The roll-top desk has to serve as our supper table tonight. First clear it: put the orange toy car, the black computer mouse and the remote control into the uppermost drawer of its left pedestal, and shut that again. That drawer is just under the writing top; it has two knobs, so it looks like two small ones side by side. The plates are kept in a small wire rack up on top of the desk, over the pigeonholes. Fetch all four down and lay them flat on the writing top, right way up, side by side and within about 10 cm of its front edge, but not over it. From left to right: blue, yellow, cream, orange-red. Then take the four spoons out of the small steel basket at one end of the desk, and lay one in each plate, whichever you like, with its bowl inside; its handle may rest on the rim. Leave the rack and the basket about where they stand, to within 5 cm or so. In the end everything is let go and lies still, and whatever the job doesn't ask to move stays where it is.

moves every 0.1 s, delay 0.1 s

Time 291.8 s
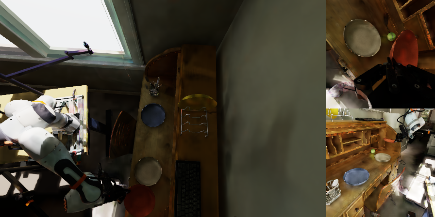C574 R445764187570571500559442444003e351661278

R503532467489500501497
R502535463487500501497
R501529468489501501497
R501533471490501501497
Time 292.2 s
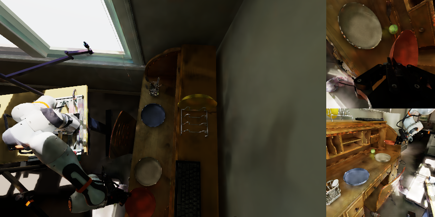C574 R446774179569572495560438449003e357667274

R502536472490500501497
R502540472490500501497
R501533476491500501497
R501536479493501501497
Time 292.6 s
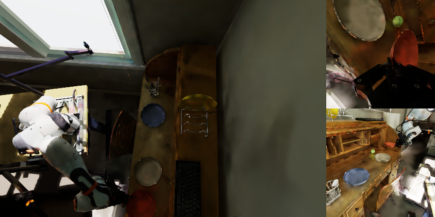C574 R446784174568573491561437453003e362674270

R502539483493501500497
R502541485494501500497
R501536487494500500497
R501532488495500501497
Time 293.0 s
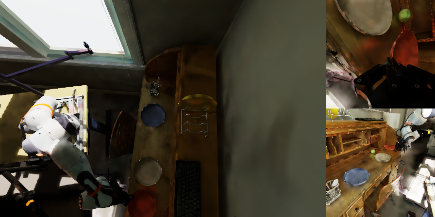C574 R446796172568573490562436454003e365681267

R501527489495501500497
R502523490495501500497
R501520491495501500497
R500516491496501500497
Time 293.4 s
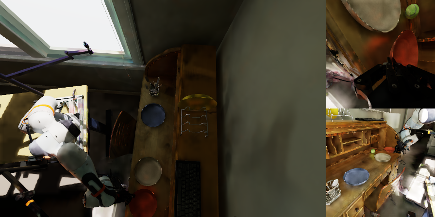C574 R447804172568573489562436455003e367687265

R500513491496501500497
R499510491496501500497
R499509492496501500497
R499509492496501500497
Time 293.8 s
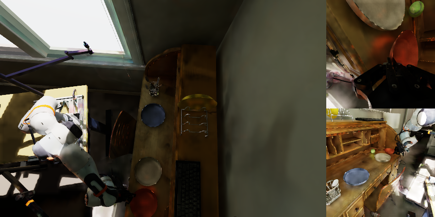C574 R447808171568573489562436455003e368690263

R499509493496501500497
R499507493495501500497
R498504493495501500497
R498501493496501500497e497501495
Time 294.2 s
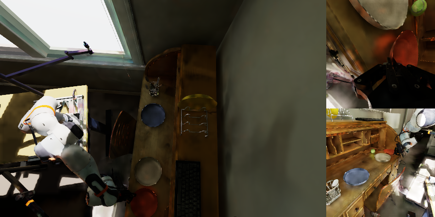C574 R447810171568572489562435455003e369692263

R498500493496501500497e496500495
R498499493496500500497
R497499493496500501497
R497498495497500501497
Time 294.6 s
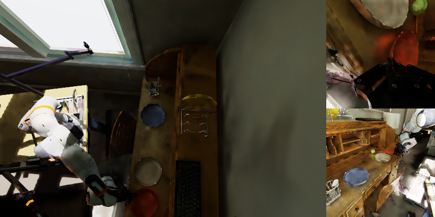C574 R447811170568572488561435456003e368692262

R499499497
R500499500
hold
hold
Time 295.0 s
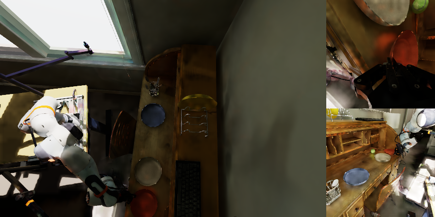C574 R447811169568572486562434457003e368692261

hold
hold
R499499500500500500519
R499498501500500500519
